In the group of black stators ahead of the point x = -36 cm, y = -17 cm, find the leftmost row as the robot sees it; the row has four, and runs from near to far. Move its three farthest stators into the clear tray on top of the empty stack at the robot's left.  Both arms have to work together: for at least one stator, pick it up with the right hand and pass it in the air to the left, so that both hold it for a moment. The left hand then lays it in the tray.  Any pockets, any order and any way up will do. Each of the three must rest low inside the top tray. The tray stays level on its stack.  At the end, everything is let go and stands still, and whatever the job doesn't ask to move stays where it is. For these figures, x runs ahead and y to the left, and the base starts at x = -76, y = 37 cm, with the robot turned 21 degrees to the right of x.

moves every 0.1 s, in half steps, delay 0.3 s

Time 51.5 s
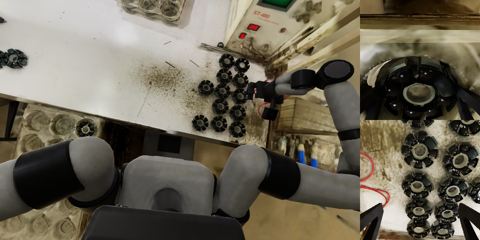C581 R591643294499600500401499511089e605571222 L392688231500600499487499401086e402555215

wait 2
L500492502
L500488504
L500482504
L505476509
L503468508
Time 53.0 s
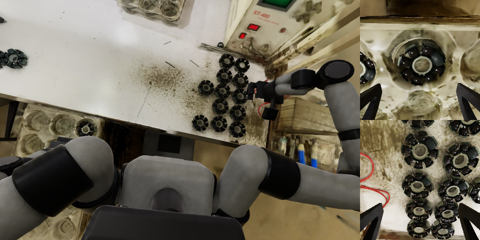C581 R591643294499600500401499512089e605571222 L393664234501600498487499401089e416542199

L570478613500516502500
L576496618500520498500
L583500621500522496500
L583502619500522498500e425548563
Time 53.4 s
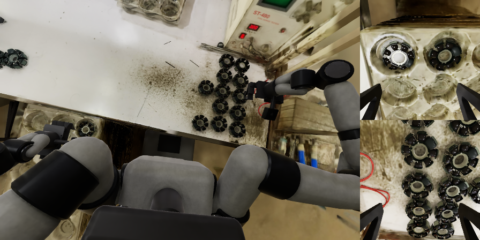C581 R591643294499600500401499511089e605571222 L403652252498600499484499401089e420538196

L587502619498524498500e425556577
L589498624500526496500
L579496626502524498500
L588500612500522498500
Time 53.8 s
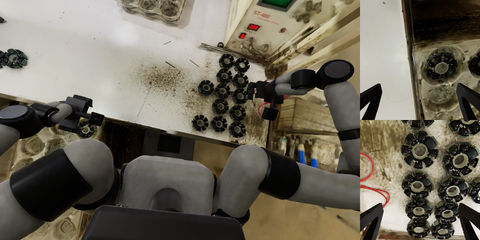C581 R591643294499600500401499511089e605571222 L418653276499600498471498404089e408546209

L595504606498522498500
L606504598498524498500
L614502591498522498500
L624502578498522498500
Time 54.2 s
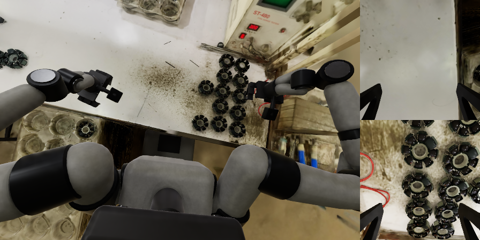C581 R591643294499600500401499511089e605571222 L433651301499600500457500410089e400557230

L627500572500524500500
L637500554500524500500e545558605
L642498544500524500500e558552600
L648494529502524500500
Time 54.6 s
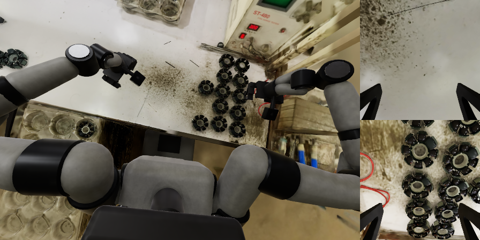C581 R591643294499600500401499511089e605571222 L456652318499600499445499417089e402571252

L649492519504522500500
L649492502502524500500
L646492493500524500500
L647494485500522500500
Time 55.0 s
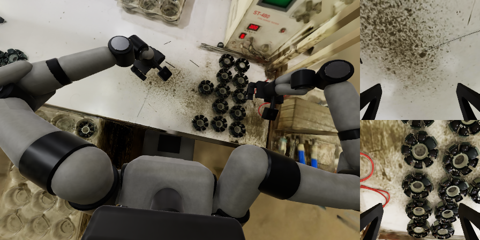C581 R591643294499600500401499511089e605571222 L483653325500600499434499425089e413582270

L647494483502522500500e605502554
L647494479502524500500e614494547
L649486482502522498500
L643494481502522498500
